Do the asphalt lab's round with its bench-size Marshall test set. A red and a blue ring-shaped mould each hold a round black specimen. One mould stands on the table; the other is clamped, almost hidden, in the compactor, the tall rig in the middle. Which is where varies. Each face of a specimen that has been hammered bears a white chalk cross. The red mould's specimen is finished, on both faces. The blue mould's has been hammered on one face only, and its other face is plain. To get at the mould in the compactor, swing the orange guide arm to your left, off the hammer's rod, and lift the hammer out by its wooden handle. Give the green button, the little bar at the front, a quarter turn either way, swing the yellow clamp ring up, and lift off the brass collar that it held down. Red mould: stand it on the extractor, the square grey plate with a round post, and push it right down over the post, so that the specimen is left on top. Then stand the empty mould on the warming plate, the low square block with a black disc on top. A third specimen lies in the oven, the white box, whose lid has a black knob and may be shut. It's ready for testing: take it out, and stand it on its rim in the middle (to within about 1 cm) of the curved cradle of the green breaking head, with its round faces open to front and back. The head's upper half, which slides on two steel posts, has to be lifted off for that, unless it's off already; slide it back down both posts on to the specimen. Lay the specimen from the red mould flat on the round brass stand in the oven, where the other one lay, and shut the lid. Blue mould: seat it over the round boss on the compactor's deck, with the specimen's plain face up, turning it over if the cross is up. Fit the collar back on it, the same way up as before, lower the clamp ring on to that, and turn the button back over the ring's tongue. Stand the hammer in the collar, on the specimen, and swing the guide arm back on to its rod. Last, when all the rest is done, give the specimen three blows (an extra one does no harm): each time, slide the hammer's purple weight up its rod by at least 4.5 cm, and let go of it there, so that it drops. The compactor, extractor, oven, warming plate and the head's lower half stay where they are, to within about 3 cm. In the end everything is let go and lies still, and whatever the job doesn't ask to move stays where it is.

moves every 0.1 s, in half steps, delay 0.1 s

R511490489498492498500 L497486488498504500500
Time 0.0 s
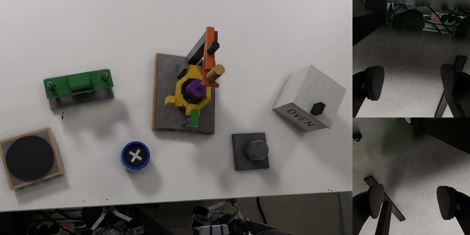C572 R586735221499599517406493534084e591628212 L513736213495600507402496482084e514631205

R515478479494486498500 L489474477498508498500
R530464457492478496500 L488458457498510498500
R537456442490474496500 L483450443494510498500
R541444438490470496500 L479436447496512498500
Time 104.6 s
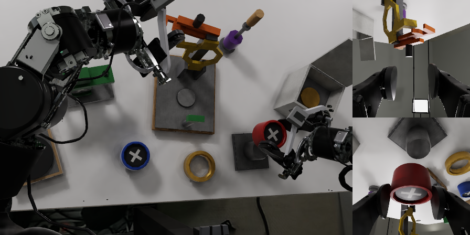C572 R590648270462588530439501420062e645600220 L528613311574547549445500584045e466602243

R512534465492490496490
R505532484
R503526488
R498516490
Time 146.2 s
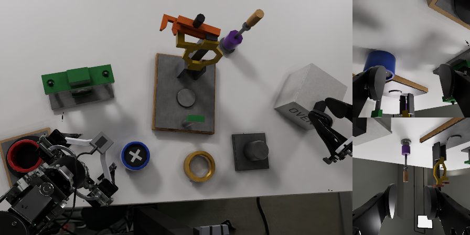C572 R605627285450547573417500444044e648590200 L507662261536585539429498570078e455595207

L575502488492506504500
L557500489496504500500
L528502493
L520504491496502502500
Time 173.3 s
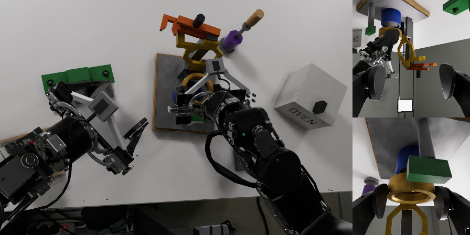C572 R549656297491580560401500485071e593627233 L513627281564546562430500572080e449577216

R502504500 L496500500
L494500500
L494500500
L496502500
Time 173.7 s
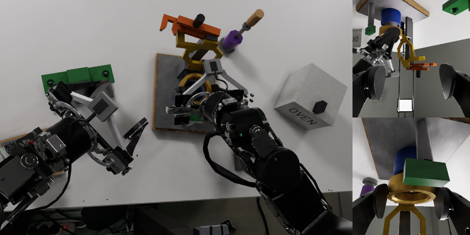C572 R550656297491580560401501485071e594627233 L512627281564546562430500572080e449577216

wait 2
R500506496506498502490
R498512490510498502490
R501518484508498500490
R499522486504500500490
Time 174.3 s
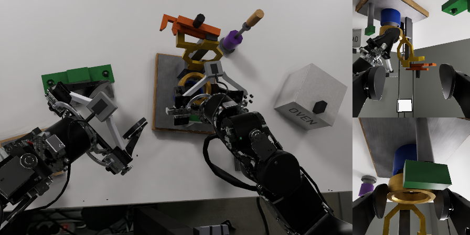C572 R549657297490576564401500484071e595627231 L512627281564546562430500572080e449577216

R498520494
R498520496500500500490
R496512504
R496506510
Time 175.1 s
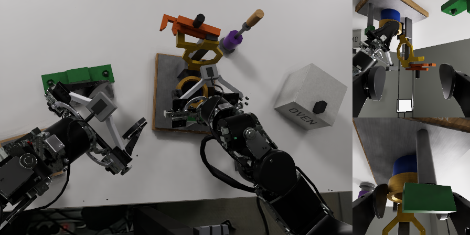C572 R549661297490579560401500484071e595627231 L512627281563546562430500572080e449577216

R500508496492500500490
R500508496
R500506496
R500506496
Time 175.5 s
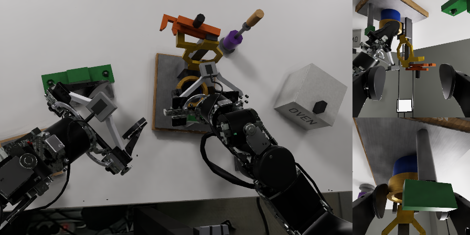C572 R549661297491580559401501483071e594627232 L512627281563546562430500572080e449577216

R500508496
R500508496
R500506496
R500506496
R500508496
R500508496
R500506496
R500506496
R500508496
R500508496496502500514
R500508496496502500514
R500506496496500500511
R500506496
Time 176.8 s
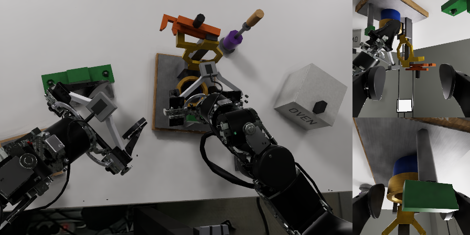C572 R549661298491580559401501484083e594627232 L512627281563546562430500572080e449577216

R500506494
R500508494
R500508494
R503480486498498500500
R505452480498496500500
R512430495506468502500
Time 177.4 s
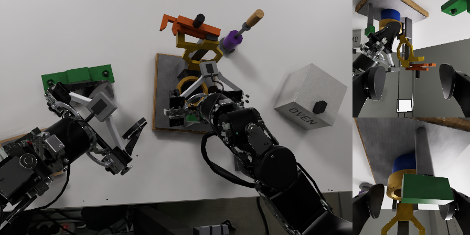C572 R549656296489580558402499482083e597626234 L512627281563546562430500572080e449577216

R521428511512442505500
R554438539514434503460
R577446560514436501460e619440562
R579456562512448497466e599438557
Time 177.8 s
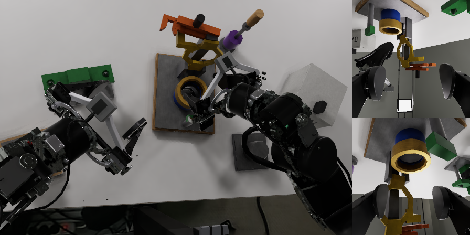C572 R552643300456574552421496439051e609621240 L512627281563546562430500572080e449577216

R569466555510458494485
R542476536506472496495
R527486523502482498500
R515496511500488498500
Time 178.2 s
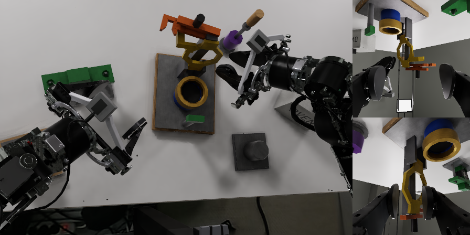C572 R560637307445571544438501422037e621613248 L512627281563546562430500572080e449577216

R512502505498492498500
R508506498
R506506498
R506508498
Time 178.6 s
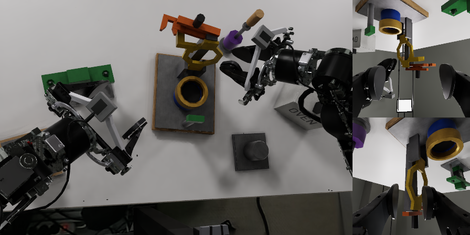C572 R561637308444571543441502420037e622612249 L512627281563546562430500572080e449577216

R506508496
R506508496
R504508496
R504508496
R504508496
R504508496
R504508496
R504506496
R502504496
R502502498
R502504498
R502504498
R502502498
R502502498
R502504498
R502504498
R502502498
R502502498
R488522507
R475540519
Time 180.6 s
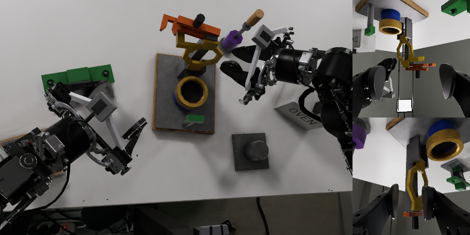C572 R562638309445572543440502420037e621612249 L512628281563546562430500572080e449577216

R466544506506494498500
R463538488514484499500
R476524463528474497500
R489514443538466494500
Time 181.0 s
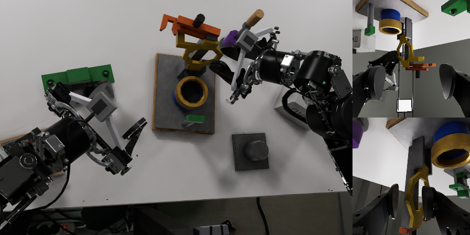C572 R556644310442567547447513416037e620614247 L512628281563546562430500572080e449577216

R497514436548464492500e557492445
R503524440555464491500e559486443
R507538442559464485500
R509546446561468481500
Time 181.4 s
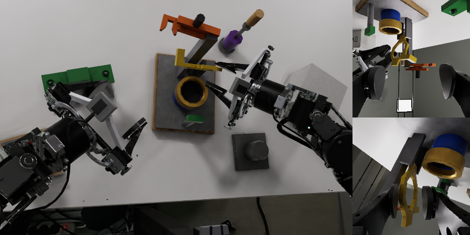C572 R556646301433549556471552420037e628613238 L512628281563546562430500572080e449577216

R515542449543476484500
R520536451527484487500
R528512467512496493500
R529496471502500498500
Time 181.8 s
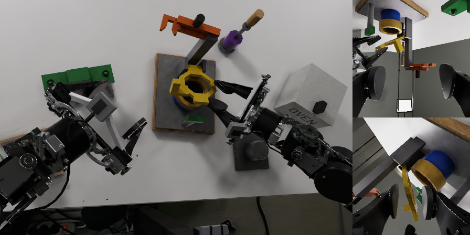C572 R559651294430541558485572432037e633611230 L512628281563546562430500572080e449577216

R529484477
R531482481
R523484485
R517488489
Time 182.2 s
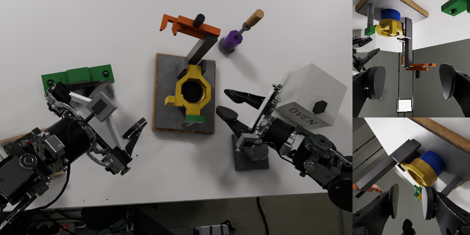C572 R563648290430541558485572432037e638608227 L512628281563546562430500572080e449577216

R510494494
R506496498
hold
hold
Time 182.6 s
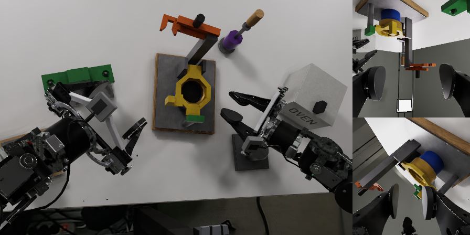C572 R564647289430541558485572432037e639606226 L512628281563546562430500572080e449578217

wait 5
R512502503490506506508 L527510511498510508460
R524502507477512513508 L555518525495520514460
R545498518465520522506 L595526531495536518466
R559494527457526528500 L617534530493548522485
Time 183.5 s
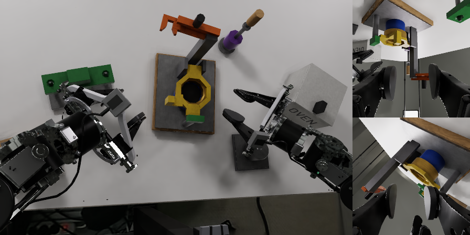C572 R568646290430542558472558424044e641605226 L519634282564558551440497580038e452585224

R572488536452532532500 L629536520493560524495
R576486538448534536500 L632536510491566524500
R570486535456530530500 L610530501495558520500
R560488533465526522500 L594524495495550512500
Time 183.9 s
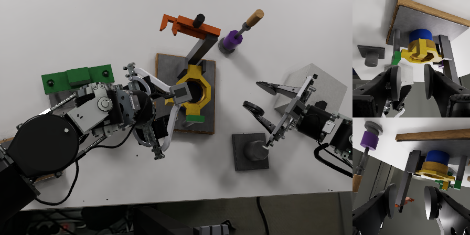C572 R580643296431545558444519419044e644601226 L540643283566573518477497597033e463599241

R537496518475516515500 L563520489498534508500
R522502509486508507500 L542514492500522504500
R514502505490504506500 L526508491500516502500
R514500507490506506500 L518506495498510502500
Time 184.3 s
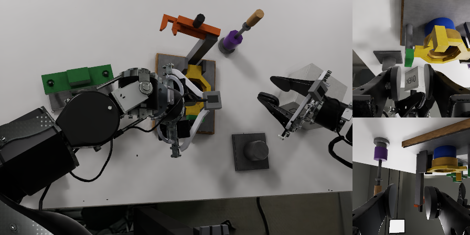C572 R585643298432546557437503422044e645598226 L548647280565576505494499600033e471602250

R512500507494504502500 L512502499
R504500502e506490508 L508498502
R502500502e504490508 L506498502
L506498500
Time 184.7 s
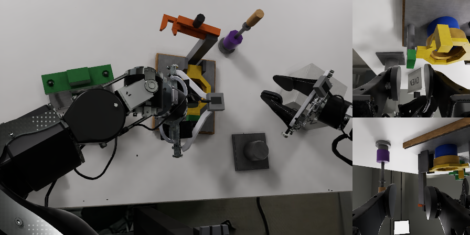C572 R587643298433548557436500423044e646598227 L548647280565576503496499600033e472603251

L506498500
L504498500
L504498500
L504498500
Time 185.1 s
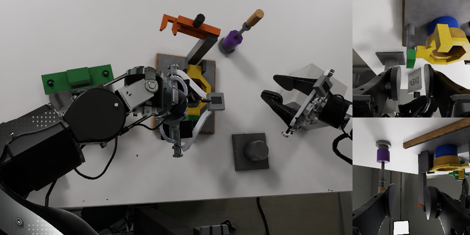C572 R587642299432547557436500423044e646597227 L548648280565576503496499600033e472603251

L504496500
L506496500
L504498500
L504498500
L504498500
L504498500
L514514499
L522530497500500496500
L522530493
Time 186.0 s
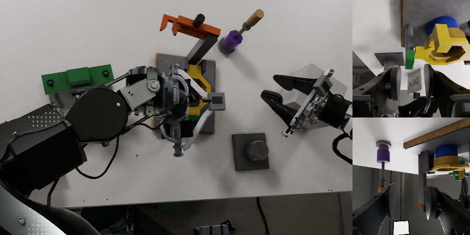C572 R587643299433547557436500423044e646597228 L550649281565576504496498600033e473604252

L516526491
L510512494498500498494
L506504498500500500494
L502502498500500500488
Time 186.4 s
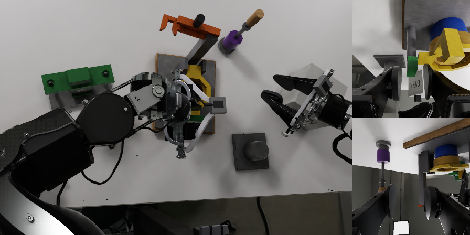C572 R587643299433547557436500423044e646597228 L552653280566575503496499600028e475606251

L502502498500500500488
L502500498500500500488
L502502498500500500490
L502500498500500500492
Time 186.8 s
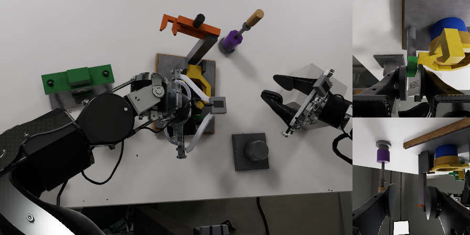C572 R587643299433547557436500423044e646597228 L552653280566575503496499600013e475606251

L502500498500500500493
L502500498500500500495
L502502498500500500495
L500502498500486500504
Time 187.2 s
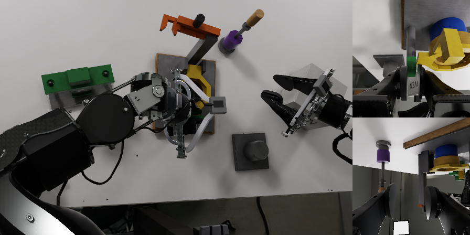C572 R587643299433547557436500423044e646597228 L552653280566575503496499600013e475607250

L498500498498472500500
L496502500498450500500
L496502500500438500500e503542440
L500502500500430500500e515554435
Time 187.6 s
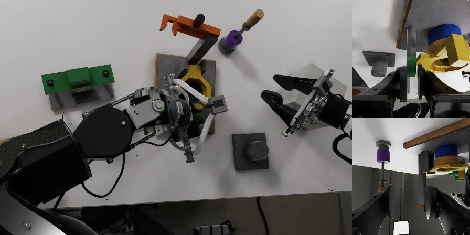C572 R587643299433547557436500423044e646597228 L552653281561576523466500594013e475610245

L504500498500424498500
L502500496498424498500
L502500496498424496500
L504500494498424496500
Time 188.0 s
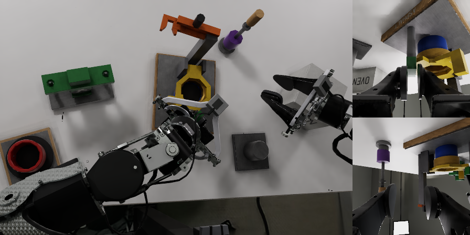C572 R587643299433547557436500423044e646597228 L552653281540576551422500562013e482620235

L506500492498424498500
L504502494498432498500e599556435
L500504498498440498500e615552409
L500504496498456496500
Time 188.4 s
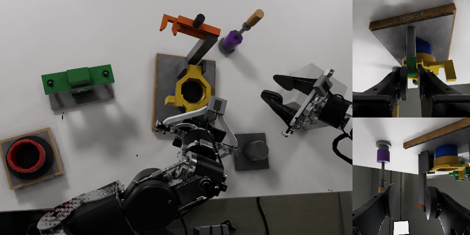C572 R587643299433547557436500423044e646597228 L551653282512575565402498520013e496628226

L504506494496472496500
L504504496498482498500e550510464
L502502498498484498500e552508460
L502504498498490498500
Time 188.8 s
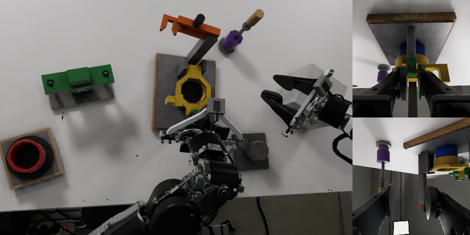C572 R587643299433547557436500423044e646597228 L551653282502575566400499504013e507632218

L502504498
hold
hold
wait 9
L502502498498500500520
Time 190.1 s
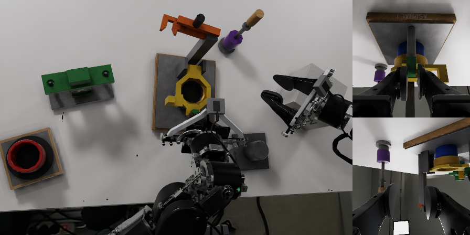C572 R587643299433547557436500423044e646597228 L551653282501575566400500502013e510632215

L502502498498500500520
L500500500500500500513
hold
hold
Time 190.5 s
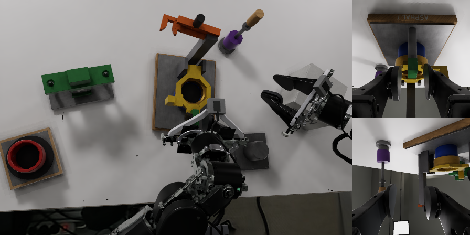C572 R587643299433547557436500423044e645597229 L551653282501576565400500502031e510632215

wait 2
R492490534498506496500 L496466496504502498500
R487480567494512492500 L492432494506506498500
R485452609500512498500 L475422515516528495500e468496498
R484434629506508504500 L458432536524548493500e417486510
R476436627512508507500 L431466521524546495514
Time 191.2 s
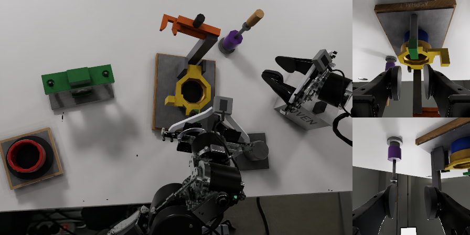C572 R587638315439552560430500429044e641599238 L549642283519570568403504523031e503630215

R462446612514508507500 L422492498522546499514
R456466572510504506500 L417512486516544501508
R462480544508502506500 L415522484512540503500
R473490525506500504500 L426522492510528504500
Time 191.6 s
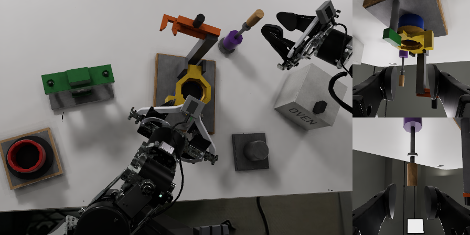C572 R581630331440545566427501432044e634601249 L538640282547557567416504554045e480622211

R479494517e491494518 L438522497506518506500
R488496509e499490512 L462512500504512504500
R494496504 L472508503502508504500
L486502501
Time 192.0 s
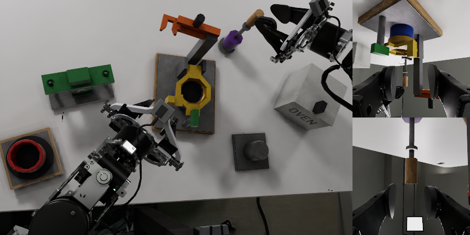C572 R579630333439544566427502432044e633600252 L531642281553556564422501563045e470614209

L490500502
L496498502
L496498502
hold
L496498502
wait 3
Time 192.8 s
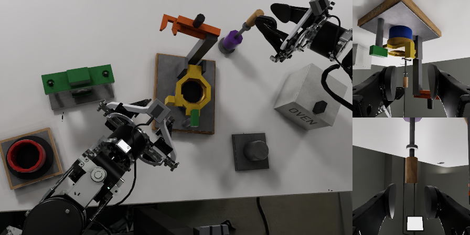C572 R579630333439544566427502432044e632601252 L530643281552557564422500563045e469613209

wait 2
R488516507500500502500
R477532515498498504500
R478542509
R486538499
